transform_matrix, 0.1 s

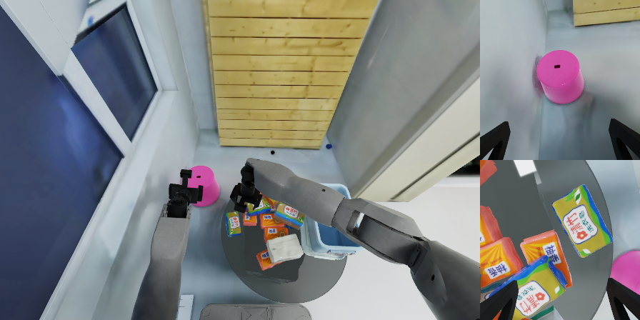R 529 48 152, -23 11 -97, 33 94 2, 80. L 590 297 202, 78 9 -62, -1 -99 -15, 89. Base. Camera 157 60 943, 62 1 -78, 1 -100 -1
right matrix: -0.914 0.335 -0.229 0.529 0.319 0.942 0.105 0.048 0.251 0.023 -0.968 0.152; gripper: 0.080
left matrix: 0.631 -0.009 0.776 0.590 -0.123 -0.988 0.089 0.297 0.766 -0.152 -0.625 0.202; gripper: 0.089
base: 0.000 0.000 0.000

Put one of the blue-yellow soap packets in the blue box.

right matrix: -0.976 0.095 -0.197 0.524 0.090 0.995 0.035 0.080 0.199 0.017 -0.980 0.138
left matrix: 0.632 -0.009 0.775 0.590 -0.123 -0.988 0.089 0.297 0.765 -0.152 -0.626 0.202
